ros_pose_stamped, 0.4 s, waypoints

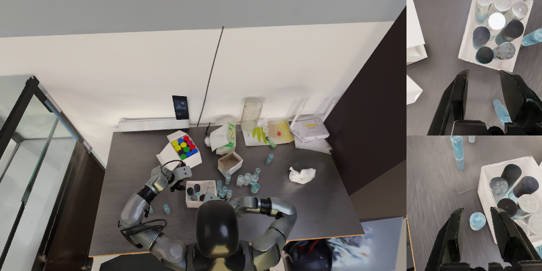R 211 41 122, 23 72 -65, 95 -31 0, 29. L 301 133 157, 9 -44 -89, -97 -23 2, 34. Camera -84 49 1092, 57 -1 -82, -3 -100 0
right_pose: {position: {x: 0.2114, y: 0.0411, z: 0.1217}, orientation: {x: -0.734, y: -0.534, z: -0.339, w: 0.246}}
right_gripper: {position: 0.0294}
left_pose: {position: {x: 0.3010, y: 0.1328, z: 0.1566}, orientation: {x: 0.765, y: -0.600, z: 0.176, w: 0.151}}
left_gripper: {position: 0.0345}

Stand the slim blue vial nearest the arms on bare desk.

right_pose: {position: {x: 0.2124, y: 0.0405, z: 0.1222}, orientation: {x: -0.734, y: -0.533, z: -0.341, w: 0.246}}
right_gripper: {position: 0.0300}
left_pose: {position: {x: 0.2871, y: 0.1677, z: 0.1718}, orientation: {x: 0.751, y: -0.606, z: 0.196, w: 0.172}}
left_gripper: {position: 0.0348}
